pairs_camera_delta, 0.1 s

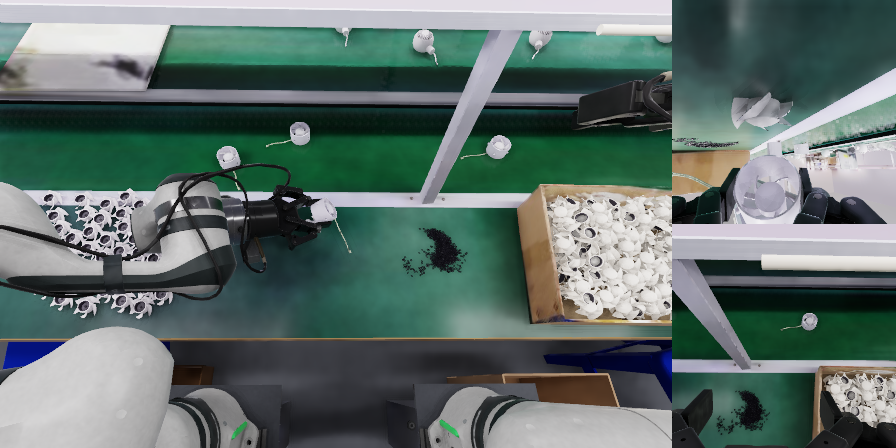R 324 -119 399, -1 -10 99, 100 2 2, 89. L -29 -23 740, 85 -10 51, -31 -89 33, 52. Camera 720, 2 -43 -90

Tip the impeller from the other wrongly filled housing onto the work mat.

R: grip=+1 | L: position x=+1 y=-13 z=-28 rotation rx=+1.8 ry=-0.4 rz=+1.1 grip=-40
